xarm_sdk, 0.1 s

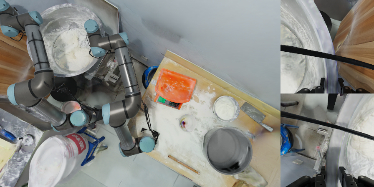R 551 292 271, -1 2 -100, -17 99 3, 30. L 461 823 286, -8 10 -99, -16 98 11, 28. Camera 232 -125 1458, 8 3 -100, 35 -94 0
right.set_servo_cartesian([551.2, 291.6, 270.9, 178.6, -0.2, -170.5])
right.set_gripper_position(288)
left.set_servo_cartesian([461.5, 822.8, 285.7, 173.5, -3.4, -170.1])
left.set_gripper_position(272)

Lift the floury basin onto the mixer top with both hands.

right.set_servo_cartesian([552.3, 290.4, 268.0, 178.6, -0.5, -170.5])
right.set_gripper_position(0)
left.set_servo_cartesian([462.5, 821.8, 283.8, 173.6, -3.6, -170.2])
left.set_gripper_position(4)
